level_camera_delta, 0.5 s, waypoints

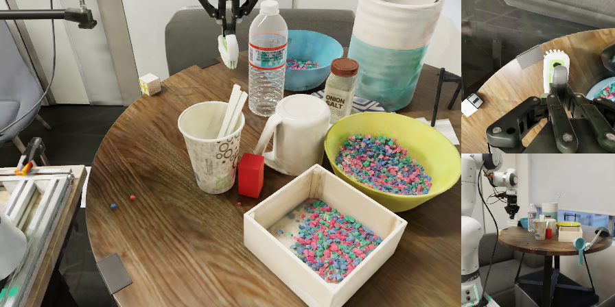R -13 318 744, -3 100 1, 99 3 13, 16. Camera 407, -2 66 75, 100 3 0

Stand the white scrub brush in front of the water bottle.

R398494329498500496484
